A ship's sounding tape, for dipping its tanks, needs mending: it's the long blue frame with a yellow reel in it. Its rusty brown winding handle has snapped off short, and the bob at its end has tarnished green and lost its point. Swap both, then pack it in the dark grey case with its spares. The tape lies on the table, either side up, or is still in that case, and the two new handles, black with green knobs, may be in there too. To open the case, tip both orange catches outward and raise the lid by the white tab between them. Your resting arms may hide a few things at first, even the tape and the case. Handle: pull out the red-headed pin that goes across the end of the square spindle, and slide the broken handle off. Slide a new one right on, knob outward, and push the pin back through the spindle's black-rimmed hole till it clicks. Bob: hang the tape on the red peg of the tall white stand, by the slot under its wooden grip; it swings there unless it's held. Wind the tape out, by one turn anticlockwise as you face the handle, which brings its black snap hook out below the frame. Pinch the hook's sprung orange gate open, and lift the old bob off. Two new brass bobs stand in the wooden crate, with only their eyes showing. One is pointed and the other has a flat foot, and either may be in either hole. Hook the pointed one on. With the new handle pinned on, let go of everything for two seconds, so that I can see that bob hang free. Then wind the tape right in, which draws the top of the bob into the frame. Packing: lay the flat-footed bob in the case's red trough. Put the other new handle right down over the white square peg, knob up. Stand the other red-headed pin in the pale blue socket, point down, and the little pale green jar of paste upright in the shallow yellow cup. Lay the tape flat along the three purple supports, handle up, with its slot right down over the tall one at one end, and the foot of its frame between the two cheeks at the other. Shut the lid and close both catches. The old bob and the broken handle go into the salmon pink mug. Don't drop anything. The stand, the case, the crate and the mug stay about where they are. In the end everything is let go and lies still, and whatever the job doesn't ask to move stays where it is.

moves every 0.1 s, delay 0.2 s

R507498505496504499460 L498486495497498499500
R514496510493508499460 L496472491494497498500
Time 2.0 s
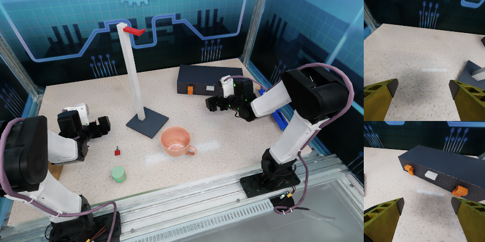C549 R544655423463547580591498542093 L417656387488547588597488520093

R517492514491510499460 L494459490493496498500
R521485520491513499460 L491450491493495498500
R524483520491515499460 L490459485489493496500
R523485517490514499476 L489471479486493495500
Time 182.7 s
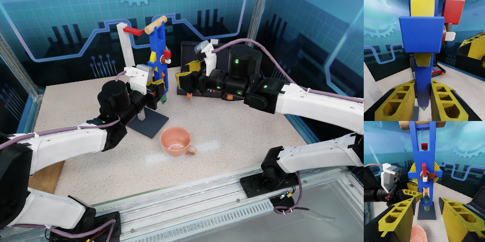C549 R503592382414510550550502586046 L487605389551498586586501449022

R502478499504501506500 L500505500
R502490499502500503500 L499505500
R501497499 L500504500
L500503500
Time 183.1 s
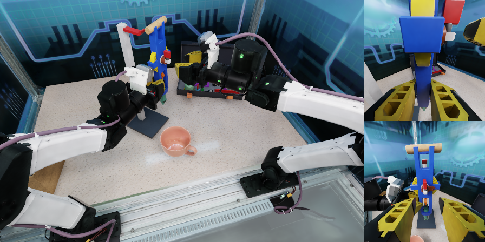C549 R503584382414501551551501586046 L487605389550499586586500450022

L500502500
hold
hold
hold
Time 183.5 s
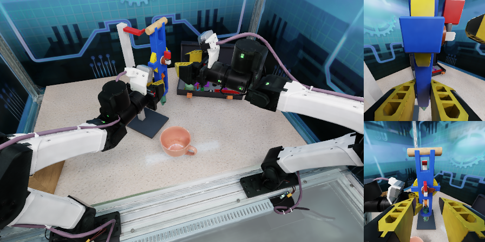C549 R503584382414500551551501586046 L487606389550500586586500450022

R500502500
R500502500
R500502500 L496501501
L493501503
R500502500 L491501505
R500502500 L491501505
R500502500 L493501503500502499490
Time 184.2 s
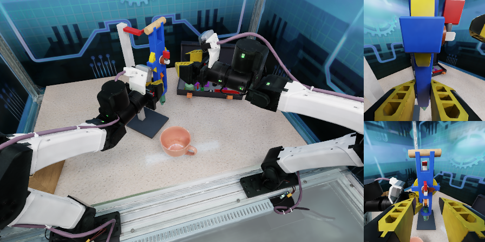C549 R504583382414500551551501586046 L486606390549500587587500451022

R500502500 L495501502500503499490
R500502500 L497500501500503499490
L498500501500503499490
L497499502501504499490
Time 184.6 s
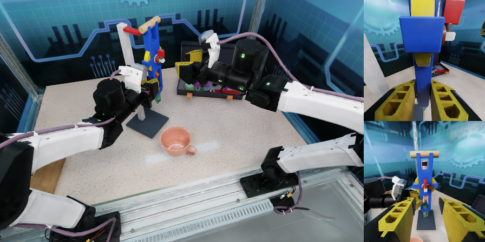C549 R504583382414500551551501586046 L482606391548500588588500452022

L497499502501503499490
L499498501501503499490
L502496499501503498490
L504495498502503498490
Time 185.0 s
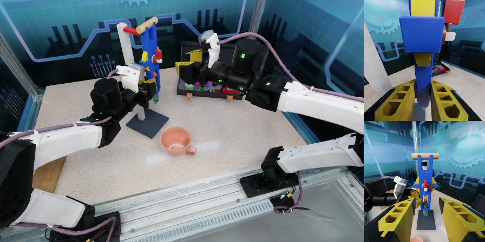C549 R504583382414500551551501586046 L480607393549501587587500451022

L503495498502503498490
L502495498502502498490
L502495499
L501495499
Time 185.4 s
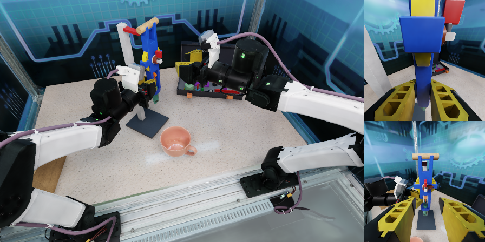C549 R504583382414500551551501586046 L480607392550502587587500450022

L500496500
L500498500
hold
hold
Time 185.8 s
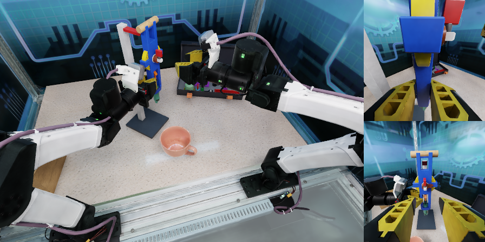C549 R504583382414500551551501586046 L481606392551499586586500449022

hold
L499502500
hold
L499502500
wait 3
R500500500500500500488 L498502501
R500500500500500500488 L496502502
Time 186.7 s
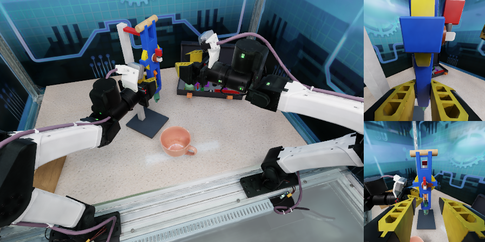C549 R504584382414500551551501586046 L481605392551498586586500449022

R500500500500500500494 L494502503
L495502503
L496502503
L497502503
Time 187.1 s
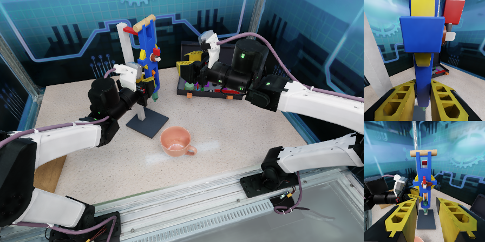C549 R504584382414500551551501586035 L479606393550498587587500450022

L497501503
L497500503
L497498503
L497497503
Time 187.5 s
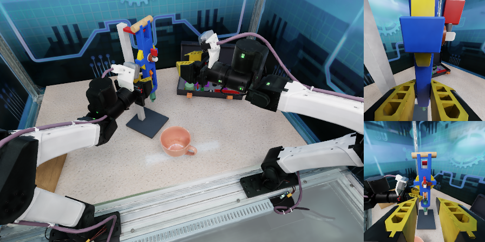C549 R504584382414500551551501586035 L477607394550500587587499450022

R496501502 L495497504
R492502504501500499500 L494496505
R488502506 L494495505
R484503508 L494494505
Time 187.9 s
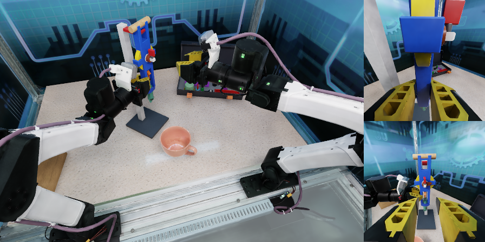C549 R504584382414500551551501586035 L475608395550501587587499450022

R482499508503500500500 L496493505502502500490
R483493507505500502500 L497493504503502500490
R483489507506500503500 L500495503503502500490
R484487508506501503500 L502497502503502500490
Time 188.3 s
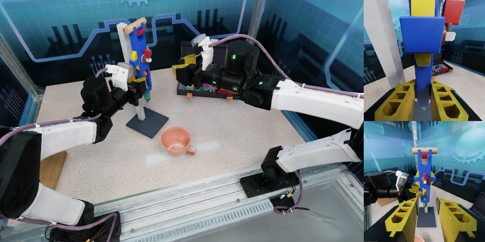C549 R500588384414505550550501586035 L471609397549502587587499451022

R483487508506501503500 L503498501503502500490
R483488508506501503500 L503501501503502500490
R483490509506501503500 L502502500
R484490509506501503500 L502504499
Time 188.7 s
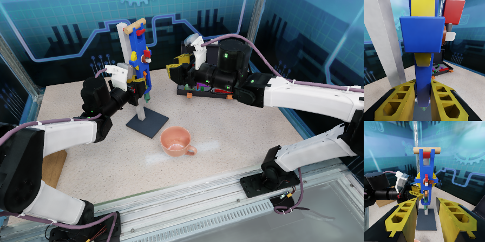C549 R495588385413505550550499587035 L471610398550501587587499450022

R488489507506502503500 L501504499
R488488506506501503500 L501502499
R489488505506501503500 L501501499
R488489506505501503500 L501502499
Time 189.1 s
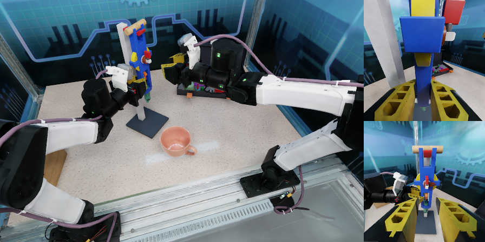C549 R492589387414505550550498587035 L471611398551500586586499449022

R487492506505501503500 L501502499
R487492506505501503500 L501502499
R487492507505501503500 L501502499
R489490506505501503500 L501502499
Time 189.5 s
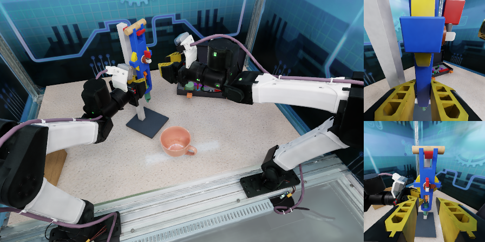C549 R490589388414505550550496587035 L471610398551499586586499449022

R492489504505501503500
R494489503504501503500
R495490502504501503500
R495490502504501503500
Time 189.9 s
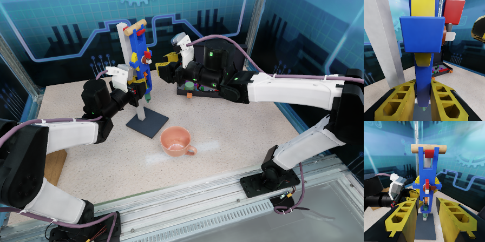C549 R488589389414504550550495587035 L472611398551499586586500449022

R495491502504501503500
R496493502503501502500
R498495502
R499497501
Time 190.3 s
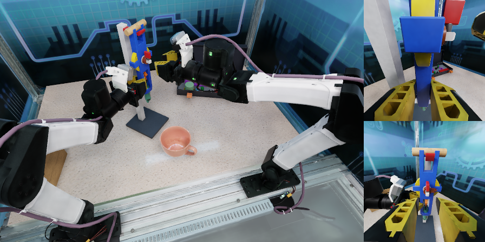C549 R487588389414502550550494586035 L472611398551499586586500449022

hold
hold
R500502500
hold
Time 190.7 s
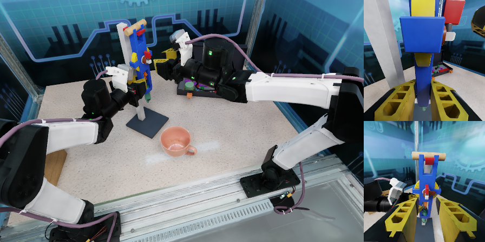C549 R487586390414500551551494586035 L472611398551499586586500449022

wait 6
R495501503499500500500 L500502500
R491501507498500501500 L500503500
R487501510 L500503500
R486500510497500502500 L500502500
R487497509498500503500 L500503500
R490494508498500504500 L500503500
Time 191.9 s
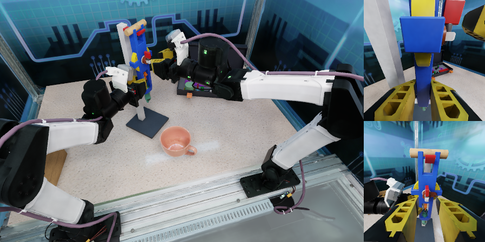C549 R483588392414502551551494586035 L472611398551498586586500449022

R493494506498500504500 L500502500
R494494505498500504500 L500502500
R494495505498500504500 L500502500
R494496504498500503500 L500502500
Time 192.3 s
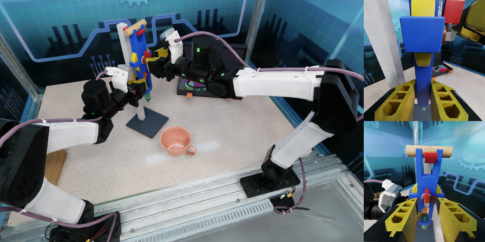C549 R480588394414502551551494586035 L472611398551498586586500449022

R494497504499500503500 L500502500
R493496505499500503500 L500502500
R494497504499500503500 L500502500
R496497503499500503500 L500502500
